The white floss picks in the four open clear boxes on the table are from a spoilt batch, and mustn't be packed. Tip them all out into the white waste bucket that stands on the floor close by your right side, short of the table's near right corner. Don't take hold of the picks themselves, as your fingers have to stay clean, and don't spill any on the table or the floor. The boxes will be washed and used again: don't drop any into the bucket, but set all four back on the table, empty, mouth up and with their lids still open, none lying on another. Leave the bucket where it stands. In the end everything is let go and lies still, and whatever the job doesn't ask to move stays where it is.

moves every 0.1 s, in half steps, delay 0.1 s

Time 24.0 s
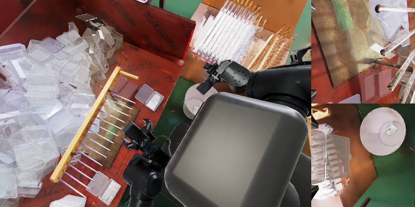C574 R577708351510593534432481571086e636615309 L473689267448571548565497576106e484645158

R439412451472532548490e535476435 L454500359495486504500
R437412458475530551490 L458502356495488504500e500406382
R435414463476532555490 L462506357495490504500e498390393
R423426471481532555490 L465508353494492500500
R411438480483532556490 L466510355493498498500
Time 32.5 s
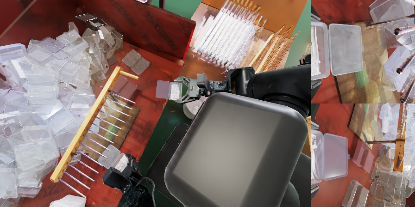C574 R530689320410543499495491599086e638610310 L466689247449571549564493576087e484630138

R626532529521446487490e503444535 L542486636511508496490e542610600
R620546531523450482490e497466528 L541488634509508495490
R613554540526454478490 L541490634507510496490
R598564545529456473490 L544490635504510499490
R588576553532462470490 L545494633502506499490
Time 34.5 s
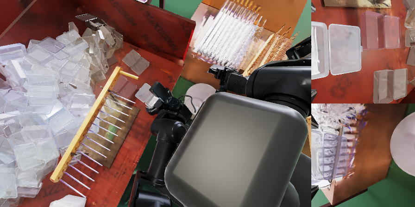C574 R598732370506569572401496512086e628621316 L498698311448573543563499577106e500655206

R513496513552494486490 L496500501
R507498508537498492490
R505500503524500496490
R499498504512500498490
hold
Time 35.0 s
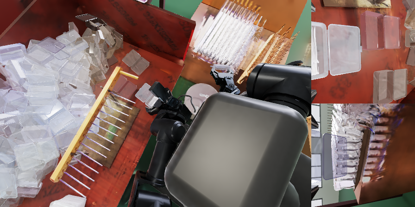C574 R600730372507544590400500508086e623636304 L497698311447573543563500577106e500655206

hold
hold
hold
hold
hold
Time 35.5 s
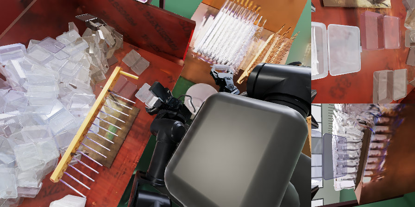C574 R600730372507544590400500508086e622636304 L497698311447573543563500577106e499655206

hold
R496500495492506503490 L497480499502504499500
R491500492487510506490 L495458497506506498500
R478492486477520512490 L474452479513516496500
R473490477465530516490 L459460459516526492500
R456478469456536526490 L432472418508520497500
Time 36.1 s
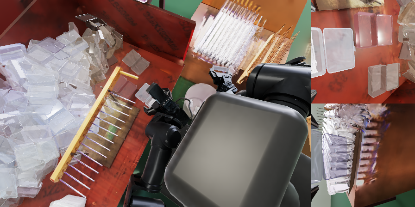C574 R596731367519564575404494528086e626629309 L492690305458572556573491567106e490653193

R449472462449540530490 L424476393499512504500
R440462459450540534490 L425482380496506506500
R440454459455538536490 L430486374493502504500
R440446455457538540490 L435490370493498504500e481460376
R442440454458538539490 L437488371493496504500e490450377
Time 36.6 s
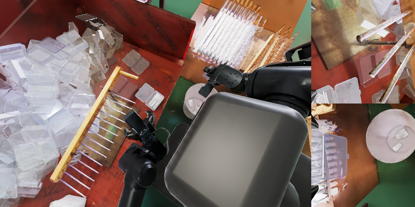C574 R583723355515593535424488563086e632618314 L475686278458572555576496564106e477646168

R447430455464536542490 L447490381492494501500
R452426453467536545490 L450486397492494501500
R461420454472536548490 L467488427496496501500
R462416458477536550490 L480492452498496501500
R461418460479538551490e528488385 L494498477
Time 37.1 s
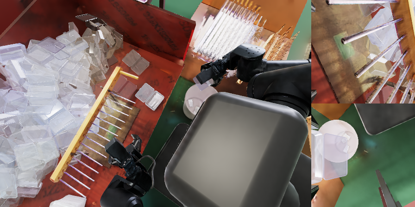C574 R567703341474597503457486589086e641612295 L464683255455574549573500568106e473634147

R457418466482540553490e515498383 L499500492
R445426474486540553490
R434434480489540554490
R413452493491540556490
R400466504493542553490
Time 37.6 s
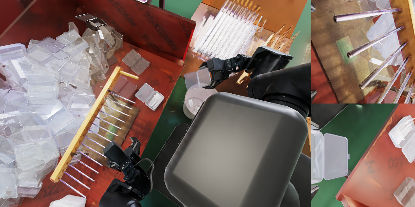C574 R549687336433574510499486599086e638619272 L464683254455574549573499568106e473632146

R385488509491540549490e459560478
R376500515494540544490e458562501
R381514515496536537490
R380518513495536535490
R399522513497532528490e440560503
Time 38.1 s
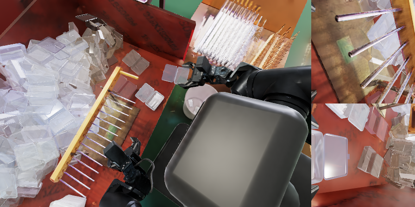C574 R521689340420548535538496593086e626633266 L464683254455575549573499568106e473632145

R417520511499526522490e458544520
R444524504499514511490
R458522501499510509490
R478518503500508506490e497510528
R488518502e512500542
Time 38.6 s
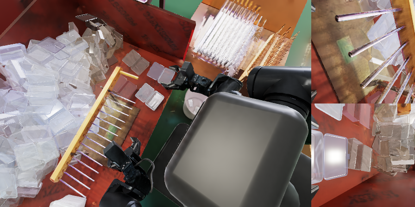C574 R510695342421540545550500587086e619641268 L464683254455575549573499568106e473632145

R496514499501498497521
R497506499500500500521
R499502498500500500517e513494525
R500500500500500500505e513494525
hold
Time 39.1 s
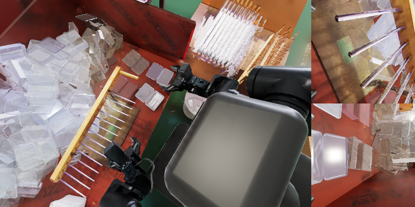C574 R509695342420540545549500587106e620641273 L464683254455575549573499568106e473632145

R503504497
R504504499
hold
hold
hold
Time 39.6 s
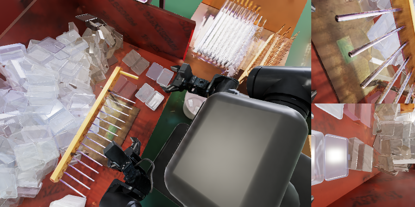C574 R510696342420541545549500587106e621640274 L464683254455575549573499568106e473632145

hold
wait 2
R508480497
R515460495501502497500
R510452480503506495500e533472510
R499456460503508495500e530474509
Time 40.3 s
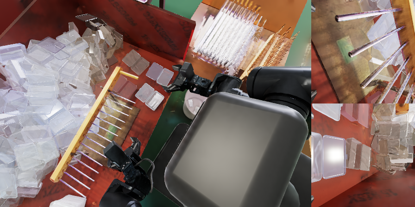C574 R512690341423542548552498585106e623638273 L464683254455575549573499568106e473632145

R477476413501506497500
R463490384500510500500
R459504372493510504500e490504470
R458506377494508506500e489508487
R469508409497502505500
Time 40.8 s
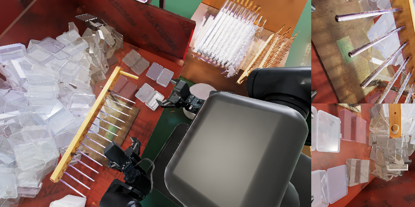C574 R505688315428542555560498580106e625636269 L464683254455575549573499568106e473632145

R475502439
R487500475e496508512
R494496494e498506520
R496496501
R496496501
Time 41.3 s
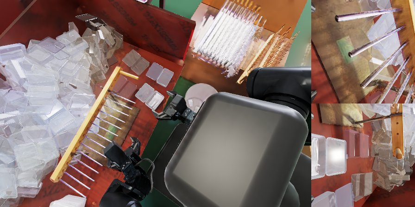C574 R502689308427541555560500580106e623637269 L464683254455575549573499568106e473632145

R496496501
R497496503
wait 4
R492512507
R483522512
R479530518
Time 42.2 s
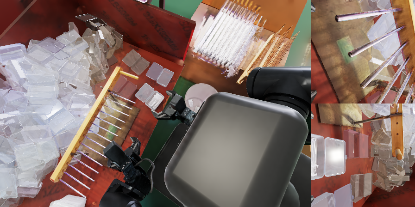C574 R501690309427541555560499580106e622639271 L464683254455575549573499568106e473632145

R477530518e477524544
R482526515e483520550
R482518510
R491510503500498500466
R497504499500498500466
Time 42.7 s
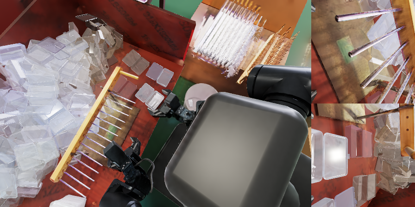C574 R497696312427541555560500580092e618643276 L464683254455575549573499568106e473632145

R499502498500500500474
R499502498500500500487
R499502498500500500487
R501502497500500500487
R501494497
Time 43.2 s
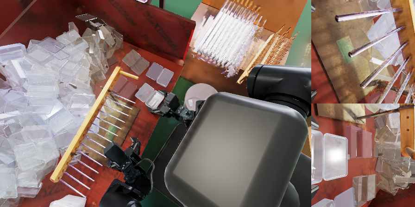C574 R497696312427541555560500580086e618643277 L464683254455575549573499568106e473632145

R501488497
R503476497e511494520
R506470498e514490523
R501478497
R501492497
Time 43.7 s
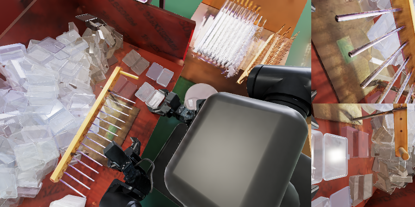C574 R497691312427540555560500580086e620642280 L464683254455575549573499568106e473632145

hold
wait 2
R514494504500492500490
R524486509500486500490
R548478524504472499490
R567474530506460500490
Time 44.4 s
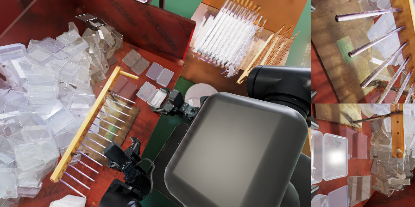C574 R501688312421540545550501587086e626634287 L464683254455575549573499568106e473632145

R594484540511450496490
R610498539510444492490
R622516537513442487490
R626526529516444486490
R629538524518446483490e512420547
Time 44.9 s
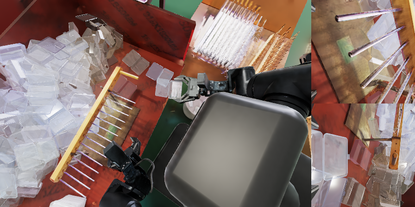C574 R526686321408540506503491600086e638610309 L464683254455575549573499568106e473632145

R628546522520448483490
R622554528521452480490
R614562531523454475490
R600570540526458472490
R591576545530460471490
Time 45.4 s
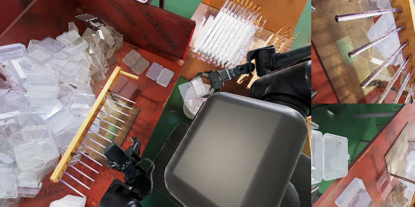C574 R556700326422558476456477587086e637599320 L464683254455575549573499568106e473632145

R579578551534464469490
R570580557533468468490
R561578562536472464490
R556576565538474464490
R551568563540476463490e486508515
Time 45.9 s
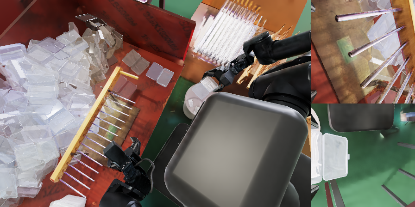C574 R577724342457589484423473558086e632600328 L464683254455575549573499568106e473632145

R547564564544476462490e489512510
R540548562546478461490
R538538561548480461490
R531524555553480463490
R529514549556482466490
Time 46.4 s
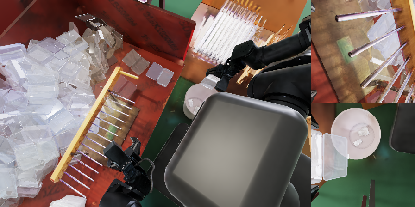C574 R591734360493597525406486530086e629606327 L464683254455575549573499568106e473632145

R524506538557484470490
R522504535561486473490
R518500530563488479490
R520498523566490482490
R517496518560494484490
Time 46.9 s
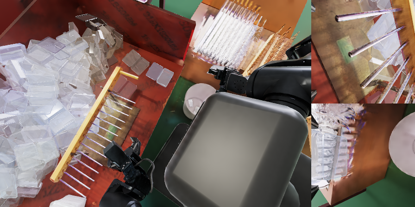C574 R598732370506565576401497511086e628623315 L464683254455575549573499568106e473632145

R514498510552496486490
R506496511538496493490
R506500504524498496490
R499498504512500498490
hold
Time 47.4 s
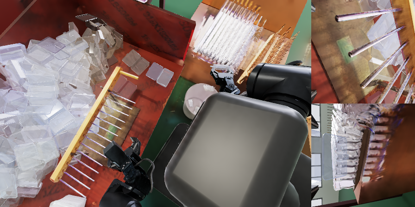C574 R600731372507544590400500507086e622636304 L464683254455575549573499568106e473632145

hold
hold
hold
hold
hold
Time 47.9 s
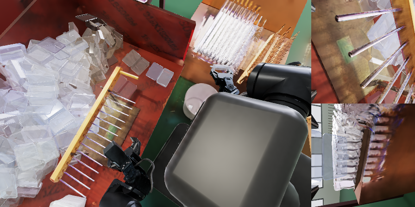C574 R600731372507544590400500508086e622636303 L464683254455575549573499568106e473632145

hold
hold
R496500493492504503490
R491500486485510507490
R478494472473518513490
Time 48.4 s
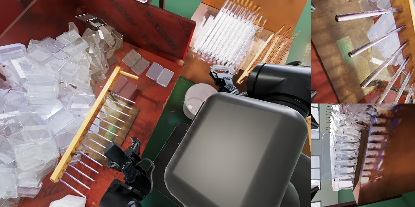C574 R599731370509548587401498512086e624634305 L464683254455575549573499568106e473632145

R469492458462526519490
R450482445453532529490
R445476436446536533490
R434466431448532534490
R434458430451532536490
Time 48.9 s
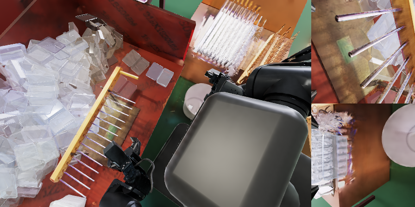C574 R585727353514586548414487549086e631621312 L464683254455575549573499568106e473632145

R434452425454532539490
R433444428458530539490
R439438426459530541490e538450475
R441430427462530544490e542456450
R447424429469528544490
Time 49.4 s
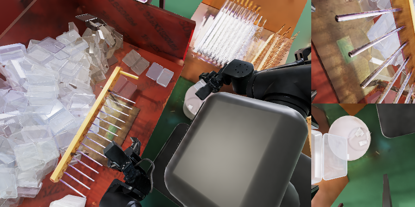C574 R567713333485598511438482576086e639611304 L464683254455575549573499568106e473632145

R449422431471532546490
R446420434474532547490
R440418440476532548490
R431422447479534549490
R425426454481536551490
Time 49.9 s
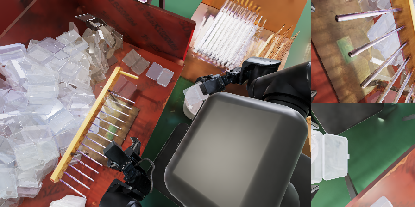C574 R550693317445583499471482594086e644609281 L464683254455575549573499568106e473632145

R409444463483538548490
R397460470483538548490
R375478479484538548490e461570467
R370498489484540541490e454584488
R367510488489536535490
